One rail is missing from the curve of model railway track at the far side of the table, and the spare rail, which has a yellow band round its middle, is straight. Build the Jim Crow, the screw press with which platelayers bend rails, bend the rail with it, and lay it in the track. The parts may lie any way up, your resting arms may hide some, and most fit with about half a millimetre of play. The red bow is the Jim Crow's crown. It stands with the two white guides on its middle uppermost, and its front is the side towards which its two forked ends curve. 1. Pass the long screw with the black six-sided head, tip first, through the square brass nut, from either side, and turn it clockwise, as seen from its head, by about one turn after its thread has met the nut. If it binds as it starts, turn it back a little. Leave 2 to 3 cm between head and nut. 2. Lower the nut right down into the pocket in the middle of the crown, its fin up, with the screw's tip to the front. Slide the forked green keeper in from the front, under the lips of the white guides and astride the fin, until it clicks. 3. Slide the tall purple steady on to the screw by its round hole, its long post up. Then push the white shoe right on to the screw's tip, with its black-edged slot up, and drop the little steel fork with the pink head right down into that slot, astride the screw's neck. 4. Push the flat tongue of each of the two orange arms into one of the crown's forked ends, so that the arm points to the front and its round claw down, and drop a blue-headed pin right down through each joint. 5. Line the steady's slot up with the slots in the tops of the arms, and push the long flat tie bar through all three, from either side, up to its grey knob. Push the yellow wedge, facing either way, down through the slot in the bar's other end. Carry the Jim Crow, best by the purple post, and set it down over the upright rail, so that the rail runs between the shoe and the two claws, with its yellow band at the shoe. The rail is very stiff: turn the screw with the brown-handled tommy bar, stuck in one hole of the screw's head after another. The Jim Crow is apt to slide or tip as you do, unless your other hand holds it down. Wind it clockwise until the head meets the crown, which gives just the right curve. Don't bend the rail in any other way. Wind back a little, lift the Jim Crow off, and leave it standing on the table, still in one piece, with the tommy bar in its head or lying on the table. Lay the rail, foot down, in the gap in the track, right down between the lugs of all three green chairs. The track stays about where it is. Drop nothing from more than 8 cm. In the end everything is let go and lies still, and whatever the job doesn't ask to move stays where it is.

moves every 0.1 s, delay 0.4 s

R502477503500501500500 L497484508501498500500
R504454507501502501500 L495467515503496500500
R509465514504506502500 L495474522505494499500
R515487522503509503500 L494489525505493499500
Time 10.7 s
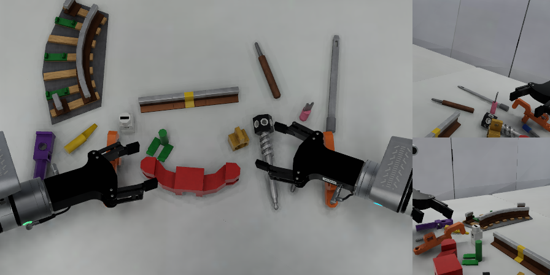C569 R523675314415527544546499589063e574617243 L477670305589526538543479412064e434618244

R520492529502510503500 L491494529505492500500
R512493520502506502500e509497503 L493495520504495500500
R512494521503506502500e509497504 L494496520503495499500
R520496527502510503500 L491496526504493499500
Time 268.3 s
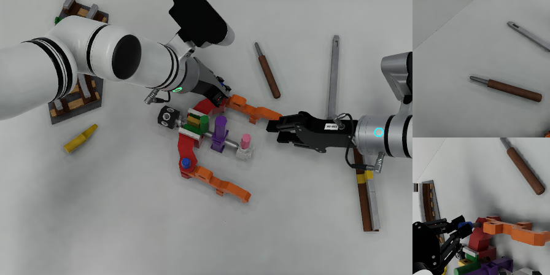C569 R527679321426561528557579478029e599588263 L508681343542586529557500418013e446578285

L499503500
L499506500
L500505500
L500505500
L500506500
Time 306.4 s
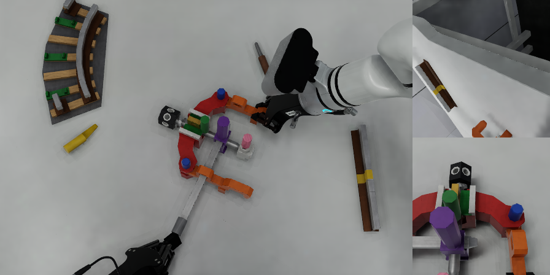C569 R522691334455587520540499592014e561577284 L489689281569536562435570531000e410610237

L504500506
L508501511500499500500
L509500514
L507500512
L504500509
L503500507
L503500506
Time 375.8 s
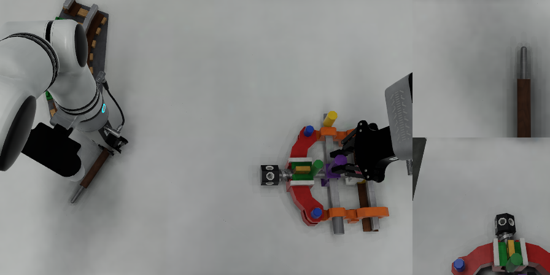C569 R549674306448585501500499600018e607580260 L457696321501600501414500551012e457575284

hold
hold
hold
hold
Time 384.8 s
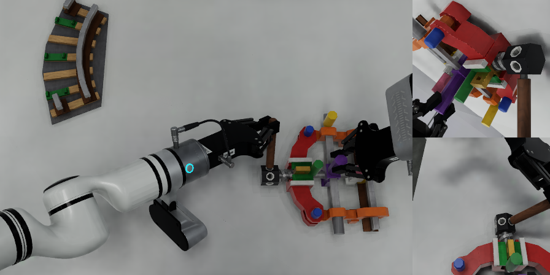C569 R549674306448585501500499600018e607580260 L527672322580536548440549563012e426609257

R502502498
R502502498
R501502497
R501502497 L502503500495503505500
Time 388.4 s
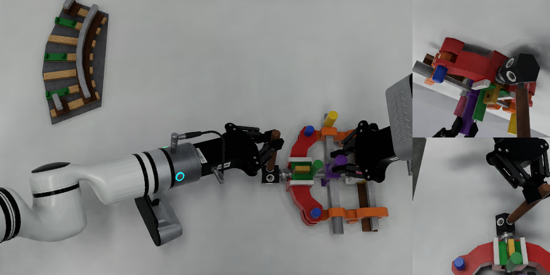C569 R549674306448585501500499600018e607580260 L528670314589532533458526587012e426605263

R502502498 L503502484516510500490
R501502498 L503503484516510501490
R501502498 L503503484517510501490
R502502498 L502504484517510502490
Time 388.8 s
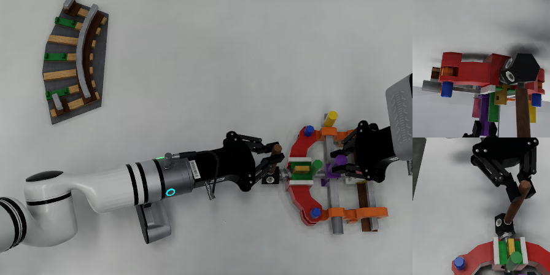C569 R549674306448585501500499600018e607580260 L528669308594522527472504596012e430608261

R502502498 L503504484516510503490
R501502498 L503505485516510503490
R501502498 L502506486516510503490e516501499
R502502498 L503508486516509504490
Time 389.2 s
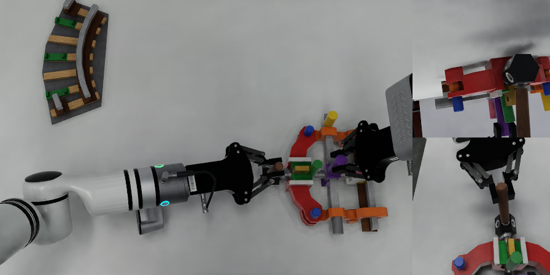C569 R549674306448585501500499600018e607580260 L528669302597517518486480597013e438610260

R502502498 L502508486517509504490
R501502498 L502509487516509505490
R501502497 L502509487516509506490
R502502498 L502510488517508507490
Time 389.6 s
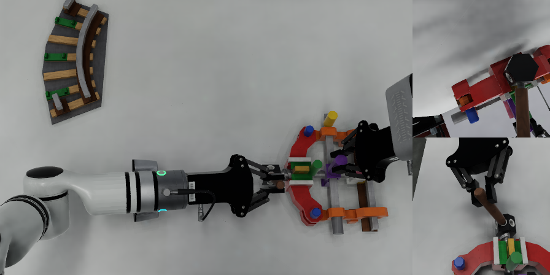C569 R549674306448585501500499600018e607580260 L529671297598520509500456590013e445611260

R502502498 L502509488516507507490
R501502498 L503509487516506508490e437486513
R501502498 L502510487517505510490e426484514
R502502498 L503510488517503511490e419482514
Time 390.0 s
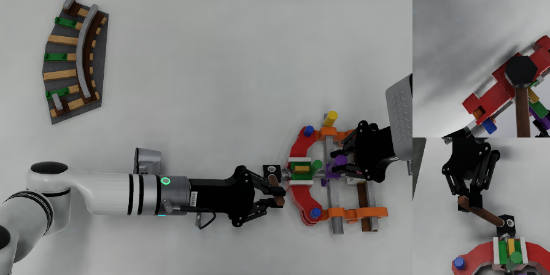C569 R549674306448585501500499600018e607580260 L529675292597525502515435575013e447610260

R502502498 L503509490517500512490e414480515
R501502498 L502511490520499514490e411478515
R501502498 L502513490523498517490e408477515
R502502498 L503507488517496515490e408474518
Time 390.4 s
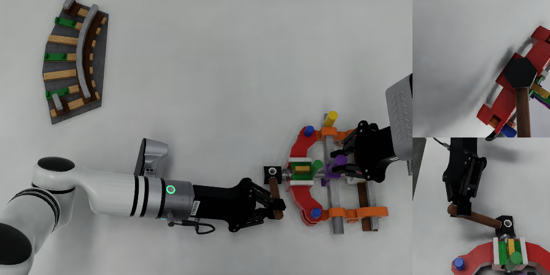C569 R549674306448585501500499600018e607580260 L529679289595532496529421554012e449611259

R502502499 L519491478512496507487e414465531
R503501500 L533471453500497495483e423456546
R503501499 L532466437488498489483e436452554
R500501498 L520471429482498490487e450453552
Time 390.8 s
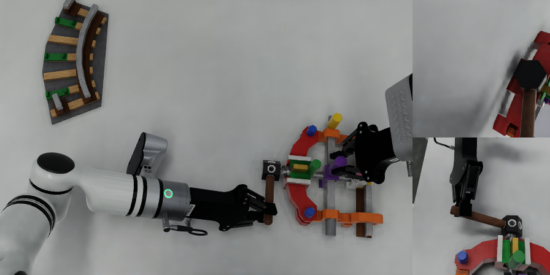C569 R549675305448585500500500600019e607580260 L524686291590544498541417538017e444614254

R498501499 L507478430480498494488e460458543
R498500503 L500479446474496494487e473464537
R498499505 L492483466470494494485e484472530
R498499504 L485492498472491496489e493482520
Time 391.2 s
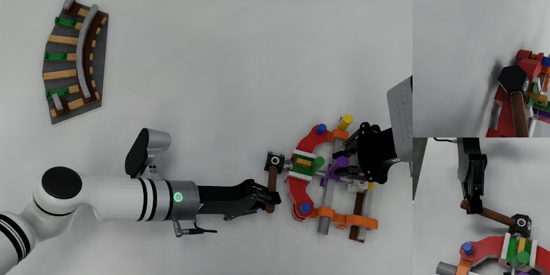C569 R550675305449586500499500600019e607580260 L528682292589546508542414528014e427613251

R498499504 L493486517481492494489e502491513
R498499504 L500483515484494493489e506495511
R498499504 L501485514484494493490e507495511
R498499504 L501486515485493493490e507495511
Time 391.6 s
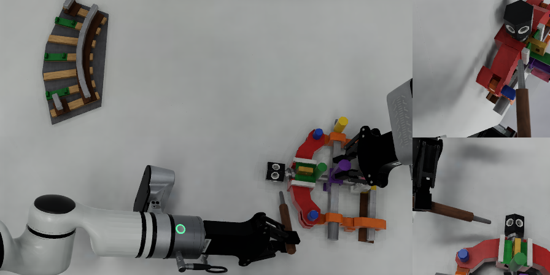C569 R550675304449586499499500600019e607580260 L531672277593536500530422554012e419605259

R498499504 L501487515484492494490e507494512
R498499504 L501489516483492494490e506492514
R498499504 L501490517484492495490e507491515
R498499504 L501492517484491496490e505489517
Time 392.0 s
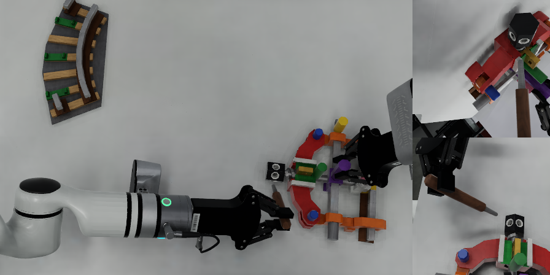C569 R550675304449586499499500600019e607580260 L529665284596526502516436575012e420605260

R498499504 L501492518484491496490e504488518
R498499504 L500494519484491497490e504486520
R498499504 L500495520484490497490e503484522
R498499504 L500496521484490498490e502482524
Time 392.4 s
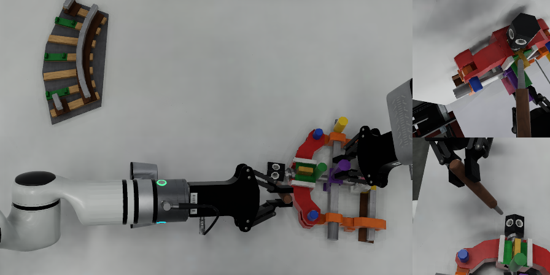C569 R550675304449586499499500600019e607580260 L529660291598520508501456590012e421606259

R498499504 L500498520483490499490e502479527
R498499504 L500499521484490499490e501477529
R498499504 L499500522484490500490e501475532
R498499504 L499502522484490501490e501472534
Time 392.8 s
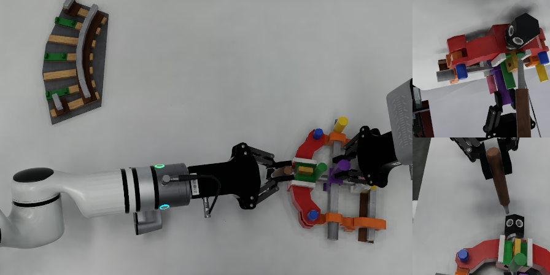C569 R550675304449586499499500600019e607580260 L529658298597518516488477597012e420607258

R498499504 L500502522485490502490e502470536
R499499504 L499504522485490503490e503468538
R499499504 L500504521485491503490e505466540
R498499504 L499506521485491503490e508464542
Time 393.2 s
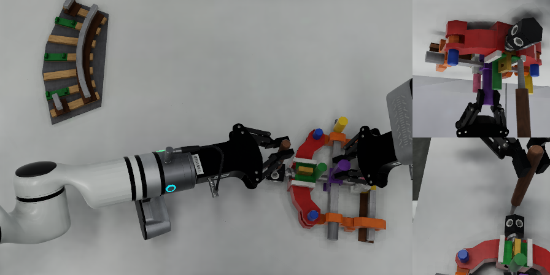C569 R550675304449586499499500600019e607580260 L530657308594522526472506596012e420606258

R498499504 L500507521485491504490e511462542
R498499504 L500508520485491505490e514459544
R499499504 L500508520485492505490e519456544
R499499504 L500510520485493506490e525453545
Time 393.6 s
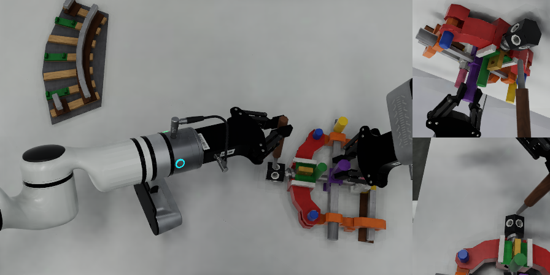C569 R550675304449586499499500600019e607580260 L529658316590531532459526588012e420604261

R498499504 L500510521486493507490e533449544
R498499504 L501508519488494507490e539447540
R498499504 L501507516490495506490e543450534
R499499504 L501505514492496505490e545453528
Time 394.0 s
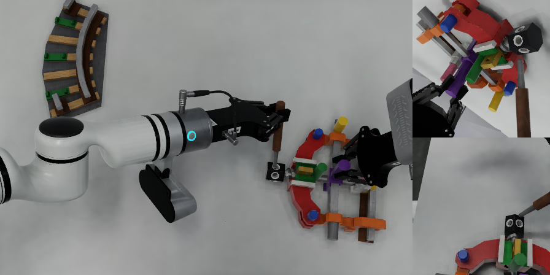C569 R550675304449586499499500600019e607580260 L529663324582546534445546570012e424596271

R499499504 L502502508497499503490e536462521
R498499504 L503502504498500502490e537466517
R498499504 L501507501495498503490e540466516
R498499504 L502506503495498503490e544465515
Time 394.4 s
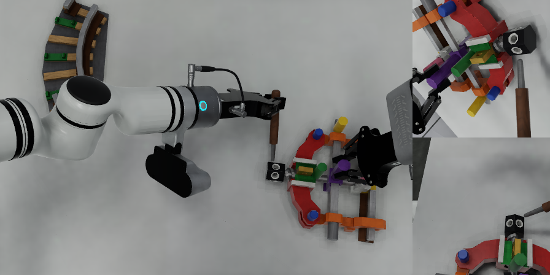C569 R550675304449586499499500600019e607580260 L529668330574559531435554553012e432586280

R499499504 L503505503496499502490e545467512
R499499504 L502506502496499502490e547469510
R498499504 L501507501495499503490e549469509
R498499504 L502504501497500502490e545470508
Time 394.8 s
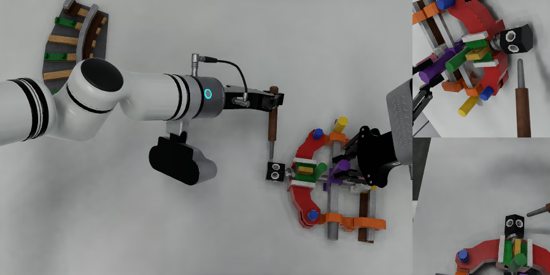C569 R550675304449586499499500600019e607580260 L529670332571564529431555548012e437582283

R499499504 L503500500e539473507
R499499504 Le535474506
R498499504 Le535474506
R498499504 Le535474506
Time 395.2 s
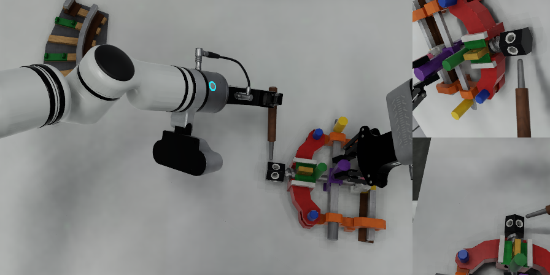C569 R550675304449586499499500600019e607580260 L529672333568568526428556542012e442580284

R499499504 Le535474506
R499499504 Le535474506
R498499504 Le535474506
R498499504 Le535474506
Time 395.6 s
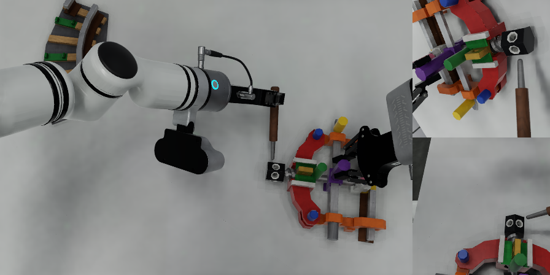C569 R550675304449586499499500600019e607580260 L529672333568568526429556543013e445580284

R499499504 Le535473506
R499499504 Le535473506
R498499504 Le535473506
R498499504 Le535473506
R499499504 Le535473506
R499499504 L502506502496500503490
R498499504 L504511504492500506490
R499499504 L508510505491502507490
R499499504 L508511500493501507490
R498499504 L507508494496501504490
R499499504 L506504492e518511488
R499499504 L502501498e508505494
R498499504
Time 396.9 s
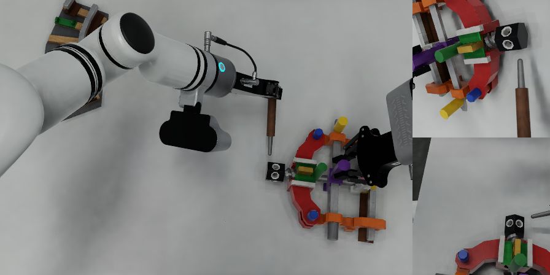C569 R550675304449586499499500600019e607580260 L529676337562576519423554535012e456583282

R498499504
R499499504
R499499504
R499499504
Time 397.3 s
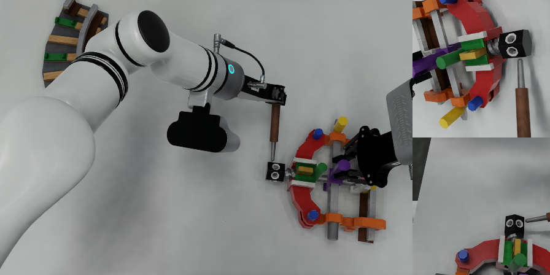C569 R550675304449586499499500600019e607580260 L530677335560578517422553535013e463587278

R499499504
R499499504
R499499504
R499499504
R499499504
R499499504
R499499504 L500491499505504496490
R499499504 L501482497510509493490
R499499504 L494475501511509491490
R499499504 L492476506512508491490
R499499504 L494479501512507492490
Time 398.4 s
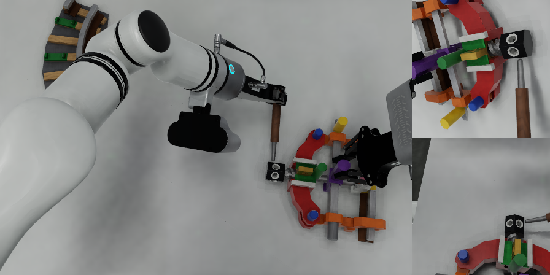C569 R550675304449586499499500600019e607580260 L532677334562577516424553537013e461586278

R499499504 L496480497512507492490e464515492
R499499504 L496481496512507492490e466520488
R499499504 L493486493513508493490
R499499504 L496489486513507492490
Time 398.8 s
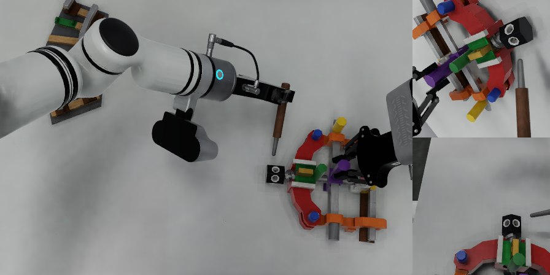C569 R550675304449586499499500600019e607580260 L533668332573566518438553558013e445582283

R499499504 L497492483513506492490
R499499504 L497499482511505493490
R499499504 L499502484509504493490
R499499504 L501503484507503494490
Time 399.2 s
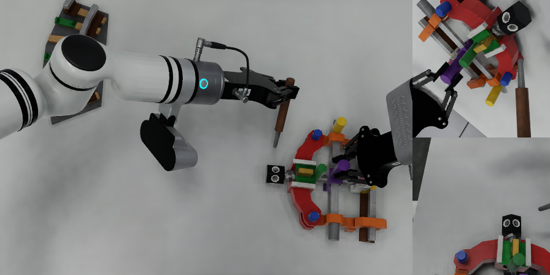C569 R550675304449586499499500600019e607580260 L533660331582554520451547573013e434588280

R499499504 L500503490503501497490
R499499504 L500504494501501498490
R499499504 L500504495502501498490
R499499504 L500507494502501498490
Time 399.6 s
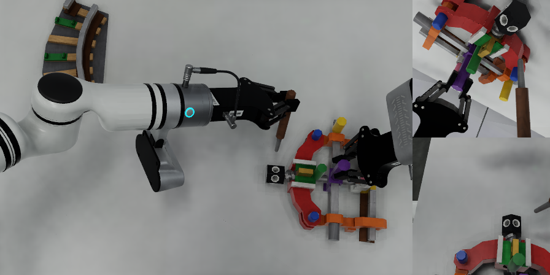C569 R550675304449586499499500600019e607580260 L532657324589541522462536585013e428597272

R499499504 L500506494502501498490
R499499504 L500506495502501499490
R499499504 L501505495502501499490
R499499504 L500503497
